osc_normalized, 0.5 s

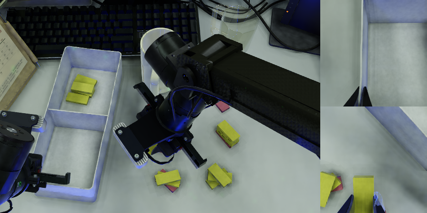R 295 -21 71, -9 34 -94, 80 59 14, 19. L 260 189 60, 56 -8 -83, -14 -99 0, 2. Camera -5 -5 711, 51 -4 -86, -1 -100 4

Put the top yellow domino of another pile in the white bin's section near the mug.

[0.212, 0.215, 0.118, 0.194, -0.009, -0.262, 0.83, 0.000, 0.000, 0.000, 0.000, 0.000, 0.000, 0.99]
